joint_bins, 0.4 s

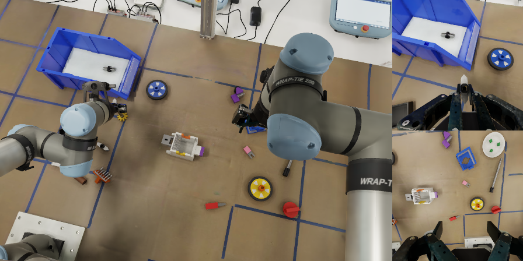R joints 89 -87 88 -84 -89 3, 483 -238 325, -14 1 -99, -7 -100 0, 87. L joints -94 -103 -128 -11 99 -15, 549 247 120, 48 12 -87, 25 -97 0, 18. Camera 256 -122 972, 30 7 -95, 22 -98 0

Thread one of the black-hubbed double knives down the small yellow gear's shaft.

128 128 128 128 128 128 254 128 126 127 131 128 128 0
